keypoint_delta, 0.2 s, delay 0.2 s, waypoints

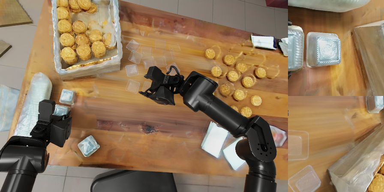R 160 844 234, -60 78 19, 31 0 95, 78. L -217 898 98, 10 81 58, 99 -1 -17, 64. Camera 948, 19 96 20, 98 -19 0

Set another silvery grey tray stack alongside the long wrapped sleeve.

R500500499498499497502500505 L496529499495501499504501497
